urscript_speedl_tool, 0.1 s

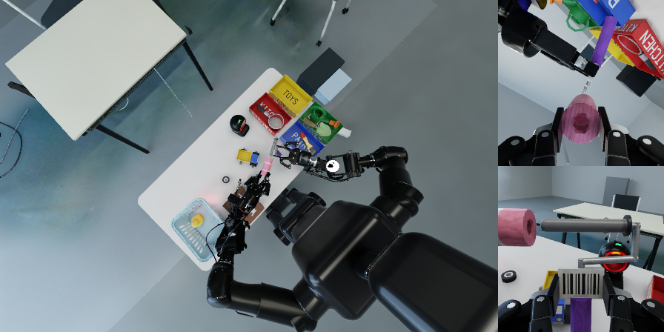R 135 842 155, -93 18 31, 29 -8 95, 46. L 72 797 40, 51 18 84, -71 64 29, 37. Camera 1047, 0 100 10, 100 0 0

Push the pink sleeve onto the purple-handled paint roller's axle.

speedl(in_tool([0.000, 0.000, 0.000, 0.00, 0.00, 0.00]), a=5) # right
rq_move(255) # right
speedl(in_tool([-0.004, 0.008, 0.016, 0.00, 0.02, 0.02]), a=5) # left
rq_move(255) # left
